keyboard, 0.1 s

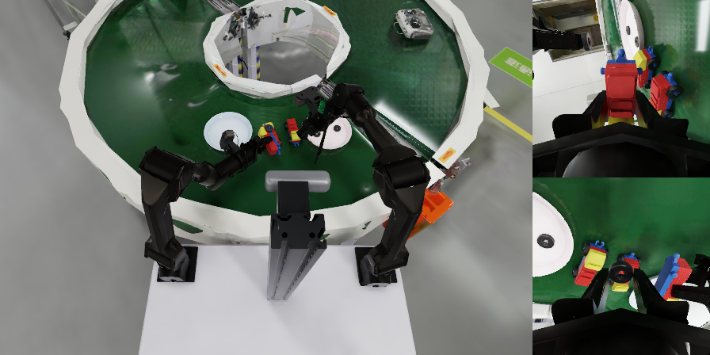R 136 794 578, -35 92 16, -74 -17 -65, 27. L 19 829 570, 71 20 67, -28 96 1, 31. Camera 936, 1 88 47, 100 -1 0

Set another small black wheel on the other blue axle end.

R> a10 r1 s4 x11 L> x17
